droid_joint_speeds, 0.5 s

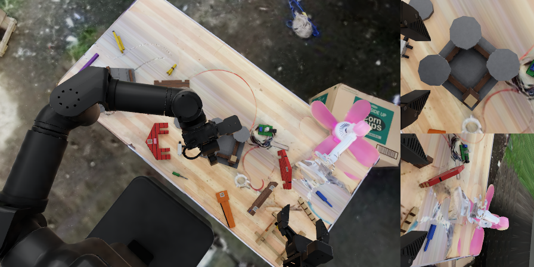R joints 5 -14 -21 -138 12 75 48, 473 -354 131, 76 19 -61, 23 -97 -2, 108. L joints -94 25 -101 -79 155 61 61, 440 37 103, 1 -2 -100, -51 -86 1, 84. Camera 342 -12 985, 14 11 -98, 62 -78 0

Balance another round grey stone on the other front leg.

[0.00, 0.00, 0.00, 0.00, 0.00, 0.00, 0.00, 0.00, 0.08, 0.56, 0.12, -0.46, -0.40, -0.07, -0.18, 0.27]
